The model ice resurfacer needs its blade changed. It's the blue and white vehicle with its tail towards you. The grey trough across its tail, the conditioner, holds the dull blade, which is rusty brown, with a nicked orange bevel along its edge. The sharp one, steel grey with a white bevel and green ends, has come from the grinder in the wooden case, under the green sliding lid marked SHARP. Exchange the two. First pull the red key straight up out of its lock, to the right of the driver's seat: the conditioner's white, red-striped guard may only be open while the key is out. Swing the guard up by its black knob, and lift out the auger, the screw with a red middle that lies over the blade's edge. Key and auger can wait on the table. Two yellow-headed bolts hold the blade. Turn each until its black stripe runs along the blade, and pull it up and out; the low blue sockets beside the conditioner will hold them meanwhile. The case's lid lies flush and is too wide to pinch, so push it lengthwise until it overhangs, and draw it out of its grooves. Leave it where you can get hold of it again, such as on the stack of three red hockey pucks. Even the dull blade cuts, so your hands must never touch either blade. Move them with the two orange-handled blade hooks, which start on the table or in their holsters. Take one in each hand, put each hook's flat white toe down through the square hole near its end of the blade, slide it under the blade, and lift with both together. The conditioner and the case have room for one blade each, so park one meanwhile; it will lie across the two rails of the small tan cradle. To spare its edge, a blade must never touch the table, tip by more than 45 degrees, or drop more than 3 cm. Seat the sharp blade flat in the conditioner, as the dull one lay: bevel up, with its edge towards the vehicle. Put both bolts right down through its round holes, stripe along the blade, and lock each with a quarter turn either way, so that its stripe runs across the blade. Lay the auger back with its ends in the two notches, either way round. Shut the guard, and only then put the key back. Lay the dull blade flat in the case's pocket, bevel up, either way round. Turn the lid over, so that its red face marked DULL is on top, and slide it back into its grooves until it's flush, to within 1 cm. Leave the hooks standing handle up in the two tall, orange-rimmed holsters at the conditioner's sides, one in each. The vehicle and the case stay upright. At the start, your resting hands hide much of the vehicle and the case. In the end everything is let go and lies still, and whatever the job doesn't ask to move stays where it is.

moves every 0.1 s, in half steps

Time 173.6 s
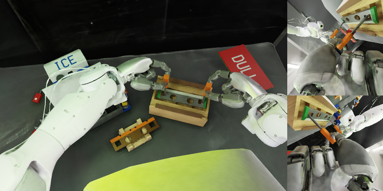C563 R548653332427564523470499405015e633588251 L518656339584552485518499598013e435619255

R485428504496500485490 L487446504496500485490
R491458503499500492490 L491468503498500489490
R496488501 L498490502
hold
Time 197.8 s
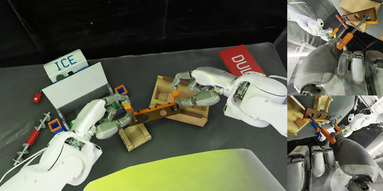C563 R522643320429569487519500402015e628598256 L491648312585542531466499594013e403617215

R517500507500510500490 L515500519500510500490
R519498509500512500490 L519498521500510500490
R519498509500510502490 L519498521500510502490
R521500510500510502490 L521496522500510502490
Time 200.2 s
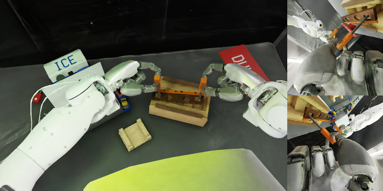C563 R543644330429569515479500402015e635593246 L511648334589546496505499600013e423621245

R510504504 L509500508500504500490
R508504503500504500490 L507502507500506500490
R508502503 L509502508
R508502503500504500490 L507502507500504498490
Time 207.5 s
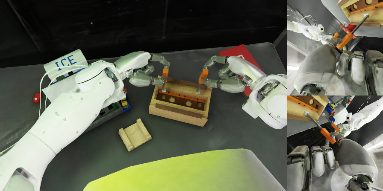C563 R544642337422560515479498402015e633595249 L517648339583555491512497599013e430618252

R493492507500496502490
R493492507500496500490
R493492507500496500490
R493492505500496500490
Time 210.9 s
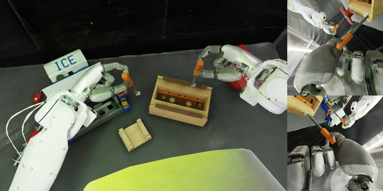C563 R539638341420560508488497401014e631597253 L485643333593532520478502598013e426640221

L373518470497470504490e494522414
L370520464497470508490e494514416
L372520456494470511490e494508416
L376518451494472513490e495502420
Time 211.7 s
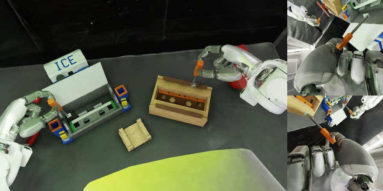C563 R539638341420560508488497401014e631597253 L435648314570550551442499581013e424641190

L439502463496488513490e496490461
L458502473496490510490e499492471
L476502484497494506490e501496484
L491500494e499498494
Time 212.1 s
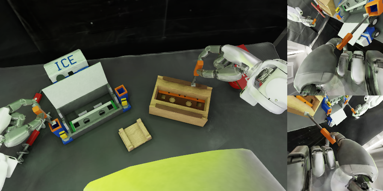C563 R539638341420560508488497401014e631597253 L427648310564555553437498578013e424640184

hold
hold
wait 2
R493502505500496500490e495504507
R474506512502490500490e482512523
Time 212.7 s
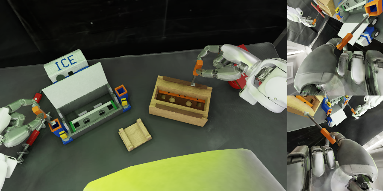C563 R539638341420560507489497401014e630597254 L427648310564555553437498578013e424640184

R444512521504482501490e464524545
R419520525504474501490e443532561
R395522523504470503490e425536571
R377522518502466502490e408534574
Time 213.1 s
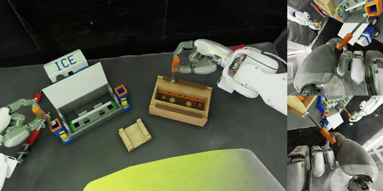C563 R520643347420559492509500400014e616604267 L427648310564555553437498578013e424640184

R367522508502462500490e395530571
R363518495502462498490e388524564
R365514483500464498490e386516552
R376510475498466500490e392508541
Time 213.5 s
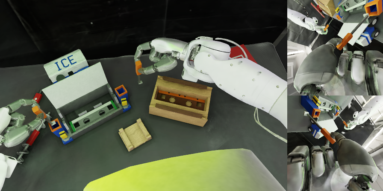C563 R495646347425560474533500406014e596608279 L427648310564555553437498578013e424640184

R397506472498470498490e404504528
R423502475500478498490e428500516
R454500482500488500490e458500507
R483500493e486500502
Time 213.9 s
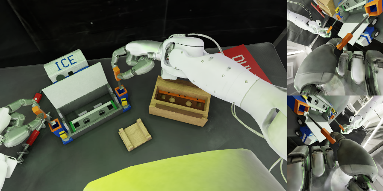C563 R479647342431561461548499412014e580609283 L427648310564555553437498578013e424640184

R496500499
hold
hold
hold
R500504498 L500506500
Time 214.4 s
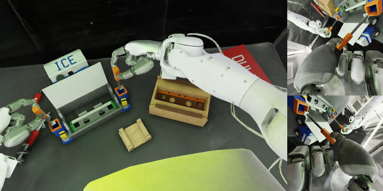C563 R478647342431561461548499412014e580609284 L427648310564555553437498578013e424640184

R502508498500500502490 L500510500500500502490
R502518500 L500518500
R500526500 L500526500
R498528500 L500528500
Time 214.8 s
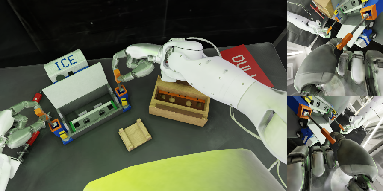C563 R479651342430560461548499412014e578610283 L427653310564556553437497578013e424640184

R498516500 L500516500
R500516500 L502516500
R500524500 L502524500
R500528500 L500528500
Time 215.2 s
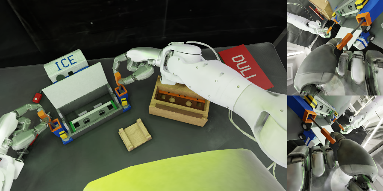C563 R479656342430560461548499412014e576612283 L427657310564556553437497578013e425641184

R500526500 L500528502
R500528500 L502526502
R500528500 L502526500
R500518498 L500518500
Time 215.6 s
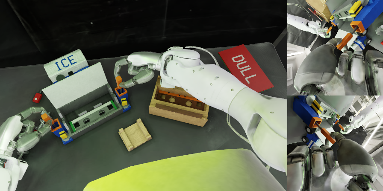C563 R479661342430560461548499412014e573614282 L427663310564556553437497578013e426641184

R498518498 L500518502
R500526500 L500524502
R498522500 L500520500
R498514500 L500514500
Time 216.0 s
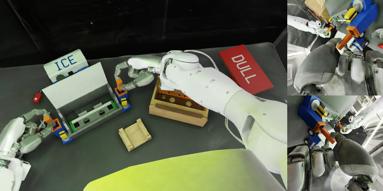C563 R479665342430560461548499412014e571615281 L427667310564556553437497578013e426642185

R498512498 L500512500
R500508500500500500522 L502506500500500500523
R500502500500500500522 L502500500500500500523
R500500500500500500516 L500500500500500500517
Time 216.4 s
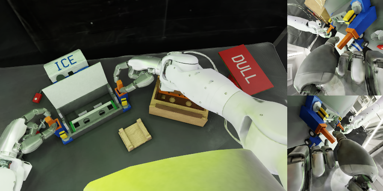C563 R479667342430560461548499412030e570616281 L427668310564556553437497578030e427642185

hold
hold
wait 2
R502494500 L498494500
R504490501 L494490497
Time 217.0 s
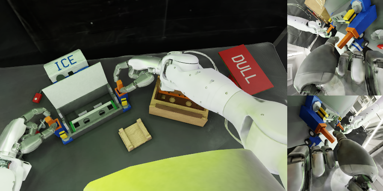C563 R479666342430560461548499412032e571615281 L427668310564556553437497578031e426642185

R507480505 L491482492
R511472506 L489474490
R517464509 L486468487
R518460511 L484462487
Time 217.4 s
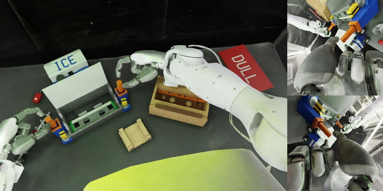C563 R482661343430560461548499412032e574613282 L425662308564556553437497578031e425640183

R511446506 L491448492
R502434500e530488503 L498436498
R502462502e514498498 L503456507496506501500
R502494500 L508478515493512505500
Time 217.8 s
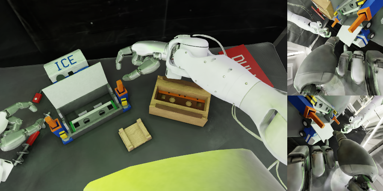C563 R483650344430560461548499412032e580611283 L424651308565557550440498580031e422638184

L509480520493514505500
L507480519493514503500
L504488513496508501500
L506488513495508503500
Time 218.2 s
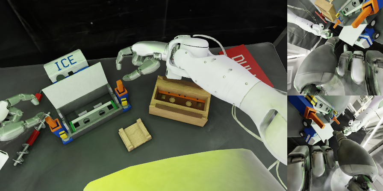C563 R483651344430560461548499412032e580611283 L426648311567561542447501585031e417636190

L507484517493512505500
L507480519493514503500
L509480520491514503500
L506486513495508503500
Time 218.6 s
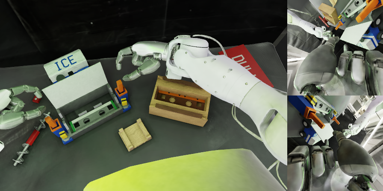C563 R483651344430560461548499412032e580611283 L428644315569565532455504589031e413633198

L504486513495508503500
L507484517493512503500
L507478519493512503500
L507480519493514503500
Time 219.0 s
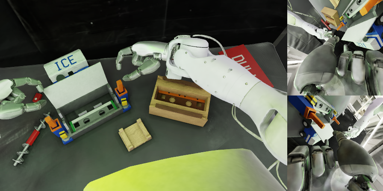C563 R483651344430560461548499412032e580611283 L429642318570567524462508592031e411631203

L504486513495508503500
L504486513495508503500
L509484518493512503500e482470535
L509480520493514505500e479464539
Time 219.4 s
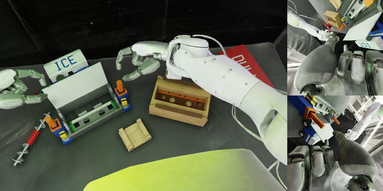C563 R483651344430560461548499412032e580611283 L431638322570570513470512595031e408626212

L505480519493514505500
L504484513496508501500
L506486511498506502500
L506488513495510503500e487468526
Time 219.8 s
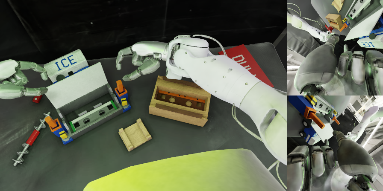C563 R483651344430560461548499412032e580611283 L432635324570572505477515596031e407622218

L506486515493510503500e485460528
L502484514495508503500
L504486511498508502500
L504488511496508501500
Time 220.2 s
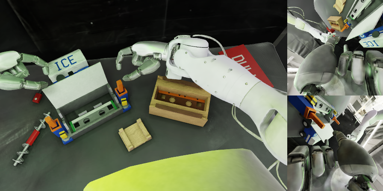C563 R483651344430560461548499412032e580611283 L433633327568573498483518597031e406616224

L505492509496506501500e491472515
L505492507498504502500e488468510
L499492506497504504500
L503492507
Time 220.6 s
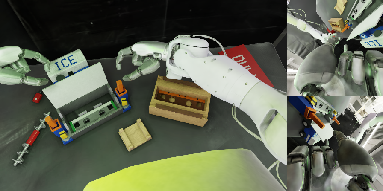C563 R483651344430560461548499412032e580611283 L434631328567574494486520597031e405611227

L503492507498504500500
L501494506498506502500e494474513
L503494507e492470509
L499492506500502502500
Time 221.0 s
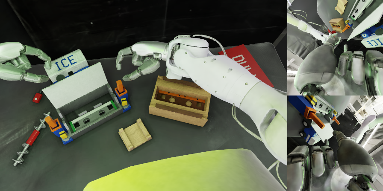C563 R483651344430560461548499412032e580611282 L434630330567574491489521597031e404608230

L501496504
L503496505498504500500
Re496510497 L501496504e498478512
Re497510495 L503494505498504502500e495474507
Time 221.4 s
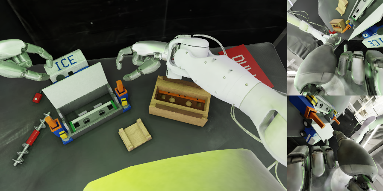C563 R483651344430560462548499412032e580612282 L435629331566574488492523597031e404605232

L499494504
L501494504498502502500
L501496504498504502500
L503496505
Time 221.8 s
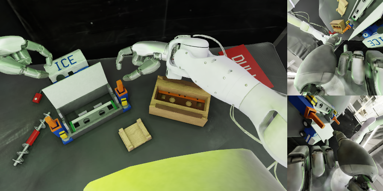C563 R483651344430560461548499412032e580612282 L435628332565575486494524597031e405603234

L503496505498502500500e497478508
Le495478503
L498496502
hold
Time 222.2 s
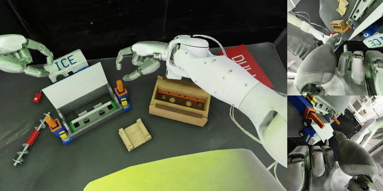C563 R483651344430560461548499412032e580613282 L435628332565574485494525597031e404601235

hold
R498498500497500504500e500504498
R492494497494506511500e503514492
R487488494490512523500e513526486
R489480492486518534500e516538476
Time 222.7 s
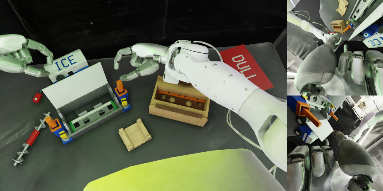C563 R481648343421548463542500409032e581617279 L435628332565574485494525597031e404601235

R496474497481526541500e524548467
R511470506474534546500e527554458
R532468517467542549500e531560448
R560474530463548551500e535560439
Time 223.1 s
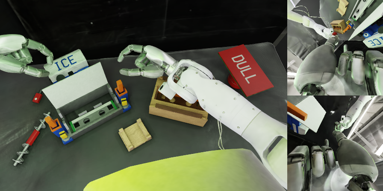C563 R485640346402509482517490402032e587629269 L435628332565574485494525597031e404601235

R589484537457554552500e538558429
R619500540453558551500e542554420
R646518539450560546500e543548412
R666536528444560543500e546540406
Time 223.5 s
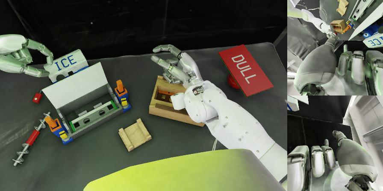C563 R513641355409473531484454412032e596640252 L435628332565574485494525597031e404601235

R677552512442558541500e547528402
R678564493443554537500e547518402
R671568474444548533500e545508404
R658566456446542529500e544498406
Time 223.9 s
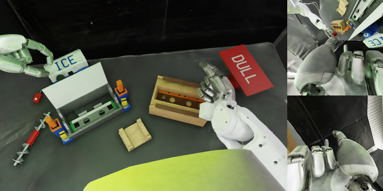C563 R547652354434473570474421445032e605643233 L435628332565574485494525597031e404601235

R640560440449538528500e541490414
R617552433453532525500e538482421
R595542431458526521500e534478431
R572532431462520518500e528476440
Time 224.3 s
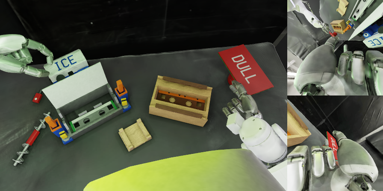C563 R575664338460494592484402487032e613640215 L435628332565574485494525597031e404601235

R553524438469514515500e524476451
R537516449476510510500e518480463
R525510462483508507500e513484474
R514506478489504504500e509490485
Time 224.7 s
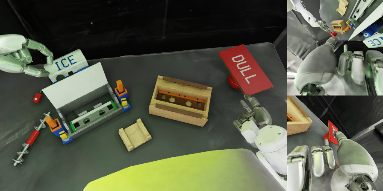C563 R582667328467506594491400503032e617636207 L435628332565574485494525597031e404601235

R505502493e503496494
hold
hold
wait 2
R522512512500500502500e503498505
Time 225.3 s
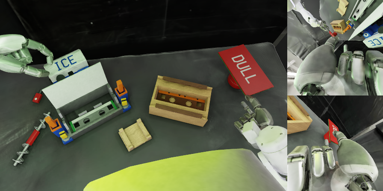C563 R584668328467508594492400505032e618635207 L435628332565574485494525597031e404601235

R575536537501498506500e513490516
R618546548503496509500e520484524
R600528535501498506500e517486519
R546510514e509494510
